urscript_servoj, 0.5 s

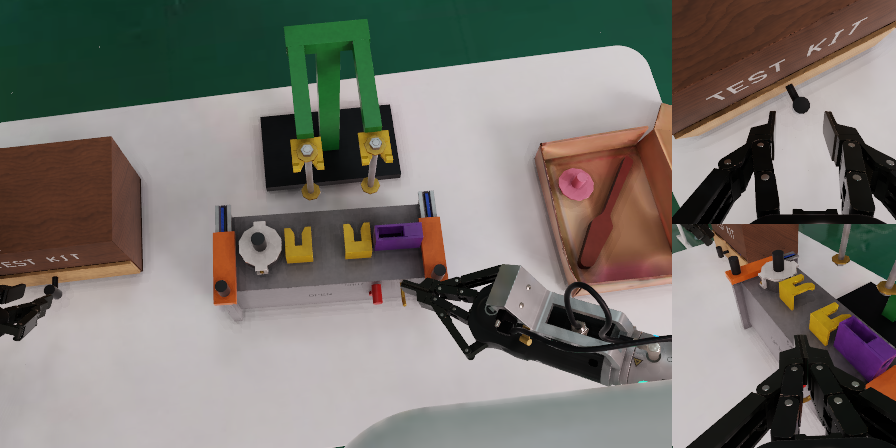R joints 51 -37 -42 76 -45 -44 -7, 443 -80 208, 45 78 -42, 87 -50 1, 0. L joints -90 32 79 -43 66 48 -36, 501 436 88, 43 -20 -88, -42 -91 0, 39. Camera 253 27 980, 34 -3 -94, -8 -100 0
servoj([0.8874, -0.6478, -0.7357, 1.3266, -0.7767, -0.7599, -0.1157]) # right
rq_move(255) # right
servoj([-1.5678, 0.5586, 1.3816, -0.7536, 1.1487, 0.8405, -0.6265]) # left
rq_move(158) # left

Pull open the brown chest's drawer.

servoj([-1.5303, 0.7066, 1.3518, -0.5342, 1.1141, 0.8407, -0.5148]) # left
rq_move(156) # left
